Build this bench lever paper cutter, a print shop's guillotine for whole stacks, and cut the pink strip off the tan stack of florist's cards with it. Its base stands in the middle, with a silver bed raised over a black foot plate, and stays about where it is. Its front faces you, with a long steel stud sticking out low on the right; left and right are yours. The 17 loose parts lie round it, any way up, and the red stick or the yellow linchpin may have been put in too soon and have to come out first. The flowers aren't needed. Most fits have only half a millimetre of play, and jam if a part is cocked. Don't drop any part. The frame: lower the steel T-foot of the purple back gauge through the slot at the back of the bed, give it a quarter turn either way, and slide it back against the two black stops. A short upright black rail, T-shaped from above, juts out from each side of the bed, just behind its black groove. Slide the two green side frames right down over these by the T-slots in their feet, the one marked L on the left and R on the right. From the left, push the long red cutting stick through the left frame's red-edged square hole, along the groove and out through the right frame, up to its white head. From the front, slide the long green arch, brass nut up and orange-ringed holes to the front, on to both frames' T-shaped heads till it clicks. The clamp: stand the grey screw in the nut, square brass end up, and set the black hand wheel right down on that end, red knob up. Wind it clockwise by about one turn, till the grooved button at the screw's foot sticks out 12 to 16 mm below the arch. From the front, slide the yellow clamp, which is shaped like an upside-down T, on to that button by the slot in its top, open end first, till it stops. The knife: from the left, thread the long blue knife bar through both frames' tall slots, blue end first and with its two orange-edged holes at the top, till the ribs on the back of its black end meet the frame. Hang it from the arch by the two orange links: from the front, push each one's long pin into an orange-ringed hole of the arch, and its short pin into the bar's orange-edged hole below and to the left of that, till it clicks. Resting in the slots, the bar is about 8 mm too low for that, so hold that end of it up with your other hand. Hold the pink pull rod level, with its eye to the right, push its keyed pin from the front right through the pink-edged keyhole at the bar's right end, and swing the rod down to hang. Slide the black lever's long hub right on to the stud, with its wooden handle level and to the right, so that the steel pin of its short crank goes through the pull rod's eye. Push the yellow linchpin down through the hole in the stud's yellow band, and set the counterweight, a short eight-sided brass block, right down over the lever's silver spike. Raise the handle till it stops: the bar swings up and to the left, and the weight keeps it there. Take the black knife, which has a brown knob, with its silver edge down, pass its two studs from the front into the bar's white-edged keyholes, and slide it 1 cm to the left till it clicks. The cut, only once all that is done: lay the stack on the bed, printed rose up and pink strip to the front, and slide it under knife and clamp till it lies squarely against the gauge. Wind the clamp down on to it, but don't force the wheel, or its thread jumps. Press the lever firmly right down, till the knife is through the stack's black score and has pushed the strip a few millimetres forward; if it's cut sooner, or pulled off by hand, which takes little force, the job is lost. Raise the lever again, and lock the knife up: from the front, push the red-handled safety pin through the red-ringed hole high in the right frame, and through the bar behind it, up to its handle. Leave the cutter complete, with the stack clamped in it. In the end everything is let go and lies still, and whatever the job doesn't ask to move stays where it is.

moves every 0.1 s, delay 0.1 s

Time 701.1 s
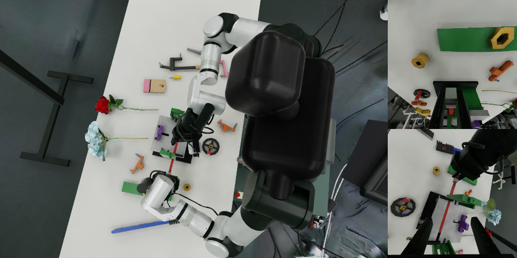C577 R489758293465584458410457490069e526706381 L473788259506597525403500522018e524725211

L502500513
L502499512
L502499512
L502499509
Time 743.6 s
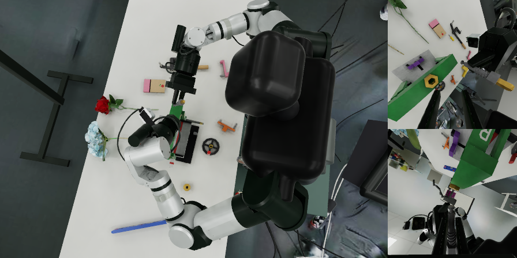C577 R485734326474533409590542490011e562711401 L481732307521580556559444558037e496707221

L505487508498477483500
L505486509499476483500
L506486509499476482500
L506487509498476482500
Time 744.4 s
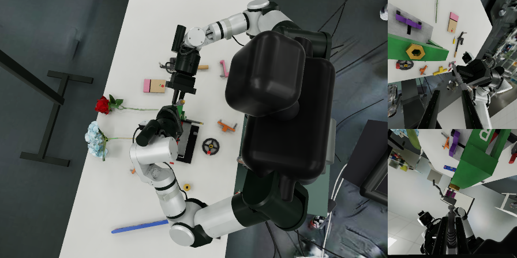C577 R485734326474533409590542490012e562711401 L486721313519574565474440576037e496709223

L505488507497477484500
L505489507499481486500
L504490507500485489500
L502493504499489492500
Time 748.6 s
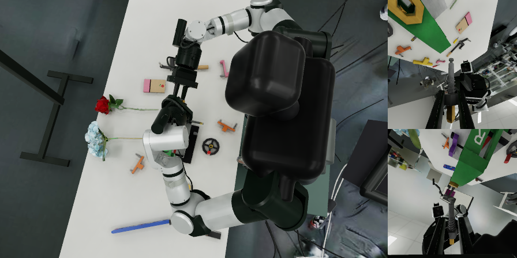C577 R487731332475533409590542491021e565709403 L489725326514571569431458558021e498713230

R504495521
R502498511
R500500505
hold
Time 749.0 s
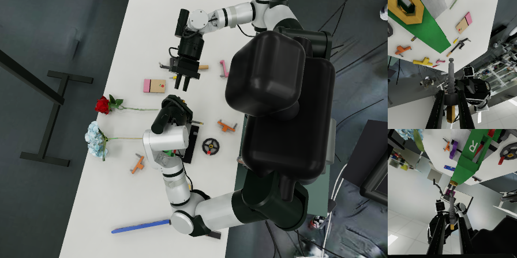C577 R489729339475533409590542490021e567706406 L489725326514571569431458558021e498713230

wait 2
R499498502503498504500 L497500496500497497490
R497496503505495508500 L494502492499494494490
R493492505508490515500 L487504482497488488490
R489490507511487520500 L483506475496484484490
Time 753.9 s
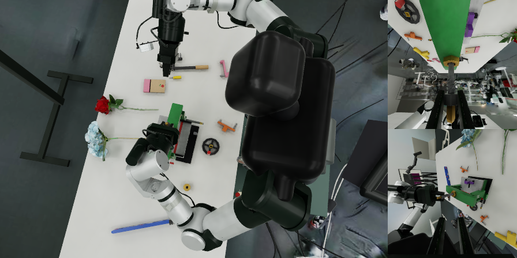C577 R477717348485561422508579560021e547696406 L476735307517570569403500523021e505716218

L500503502
L501503502
L501503502
L501504501
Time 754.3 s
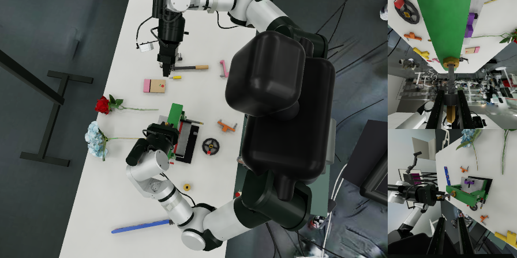C577 R477717348485561422508579560021e547696406 L476736307517570569403500523021e505716218

L500504501
L500504501
L501503501
L500500500
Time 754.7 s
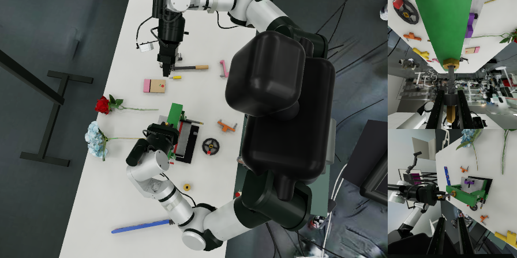C577 R477717348485561422508579560021e547696406 L476736307517570569403500523021e505716218

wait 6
L500501500
L500502500
L500503500
L500504500
L500505500
L501506500
L500500500
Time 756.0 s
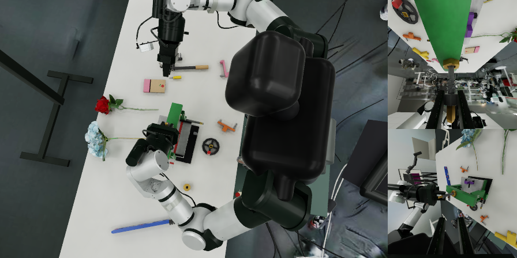C577 R477717348485561422508579560021e547696406 L476736307516570570403499524021e505716219

hold
hold
hold
hold
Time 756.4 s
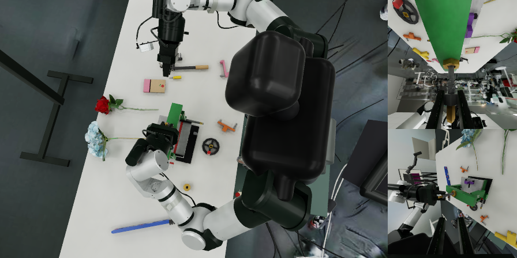C577 R477717348485561422508579560021e547696406 L476736307517570569403500524022e505716219

L500500500501500500490
L500499500501500499490
hold
L500498501
L500497501
L500496501
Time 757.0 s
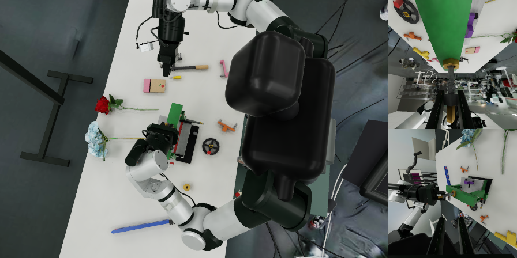C577 R477717348485561422508579560021e547696406 L476736307517570569403501523022e505716219

L500496501
L500496501
L499497501
L499498501
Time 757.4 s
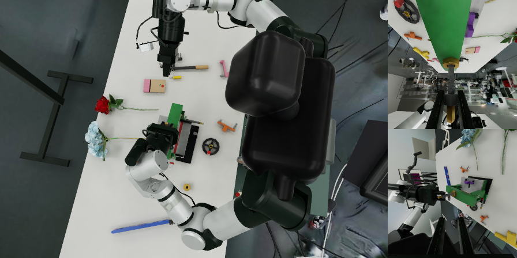C577 R477717348485561422508579560021e547696406 L476736307517570569403501523022e505716219

L500498501
L500498501
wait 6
L500500501
L500501501
L500503500
L500504500
L500505500
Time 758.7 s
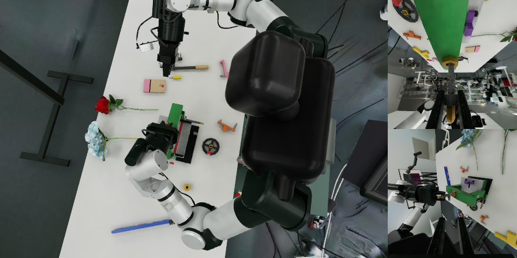C577 R477717348485561422508579560021e547696406 L476735307517569570403500524022e505716219

L500505500
L500506499
L501506499
L500506499
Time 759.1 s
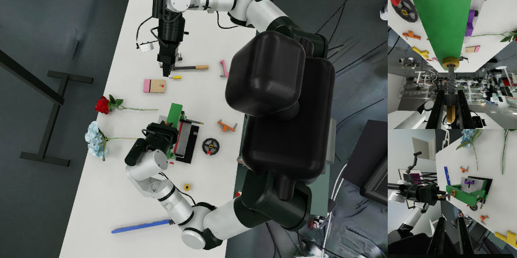C577 R477717348485561422508579560021e547696406 L475736308517569570403500524022e505716219

L500506499
L500506498
L500500500500500500490
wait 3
L500500499
L500500498499499498490
L499499498
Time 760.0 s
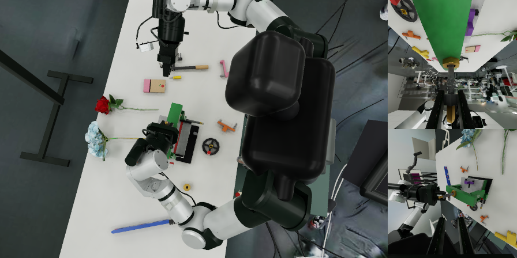C577 R477717348485561422508579560021e547696406 L476736308518569570403501524021e505716219

L499498499
L499497499
L499497499
L499498499
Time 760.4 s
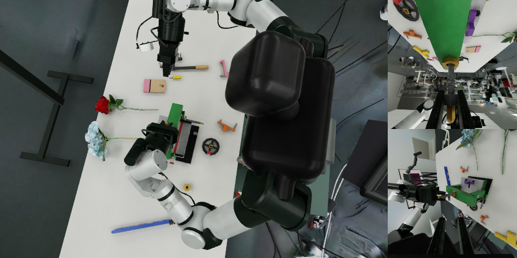C577 R477717348485561422508579560021e547696406 L476736308518569570403502523021e505716219

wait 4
L501501499
L501501499
L501503499
L500504499
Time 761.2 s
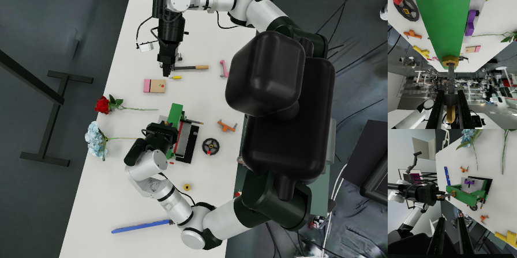C577 R477717348485561422508579560021e547696406 L476735307518569570403502523021e505716219

L500504500
L500504500
L501505500
L501505500
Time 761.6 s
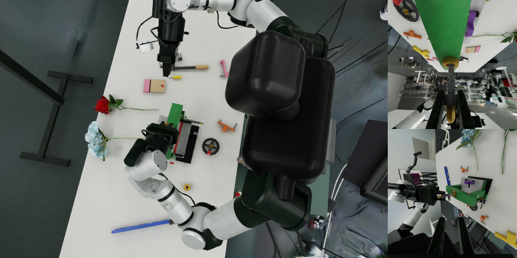C577 R477717348485561422508579560021e547696406 L475736307518569570403502523021e505716219

L501505500
L500505500
L500505500
L501504501
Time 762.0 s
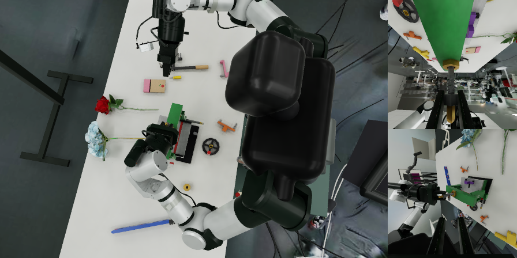C577 R477717348485561422508579560021e547696406 L475737307518569570403502523021e505716219

L501504501
L501505501
L501505500
L501505500
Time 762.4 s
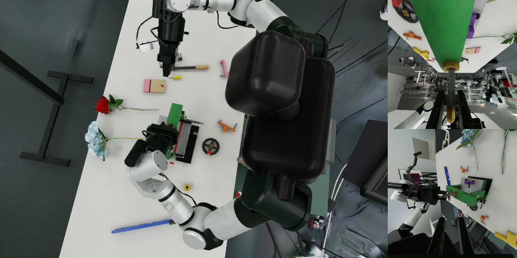C577 R477717348485561422508579560021e547696406 L475738307518569570403502523021e506717219

L500505501
L500505501
L501504501
L501505500
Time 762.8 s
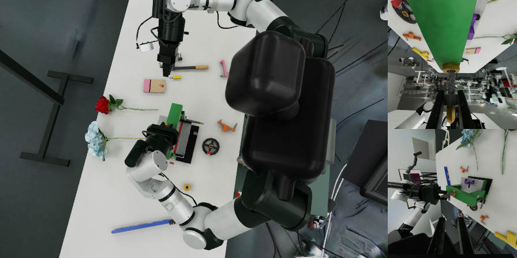C577 R477717348485561422508579560021e547696406 L475739307518569570403502523022e506717219

L501505500
L501504500
L501504501
L501505501
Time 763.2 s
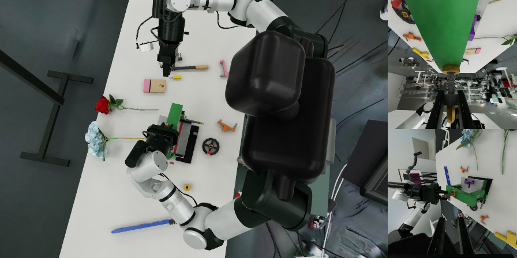C577 R477717348485561422508579560021e547696406 L475740307518569570403502523022e506717219

L500504500
L500504500
L500504501
L501504501
